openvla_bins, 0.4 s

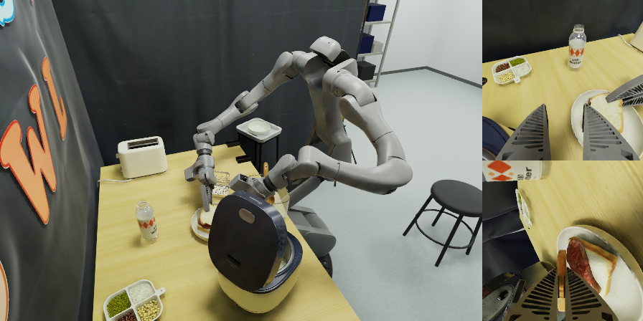R -138 203 1239, 11 89 -43, 29 38 88, 9. L -81 219 1089, -72 58 39, 0 -56 83, 67. Camera 953, 0 -83 -56

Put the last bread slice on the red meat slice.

128 128 128 129 128 128 75 128 128 128 128 128 128 143
